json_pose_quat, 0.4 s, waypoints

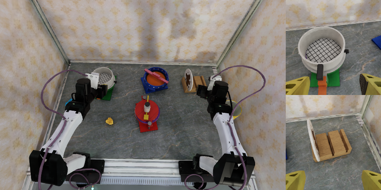R 389 -355 225, 82 -13 -55, -15 -99 1, 61. L 392 244 226, 83 -13 -54, -15 -99 0, 58. Camera -108 11 995, 50 -1 -87, 1 -100 2
{"right": {"position": [0.389, -0.355, 0.225], "rotation": [0.040, 0.879, -0.064, 0.472], "gripper": 0.061}, "left": {"position": [0.392, 0.244, 0.226], "rotation": [0.036, 0.874, -0.067, 0.480], "gripper": 0.058}}

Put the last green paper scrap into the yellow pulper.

{"right": {"position": [0.395, -0.349, 0.232], "rotation": [0.027, 0.871, -0.050, 0.488]}, "left": {"position": [0.393, 0.243, 0.226], "gripper": 0.060}}
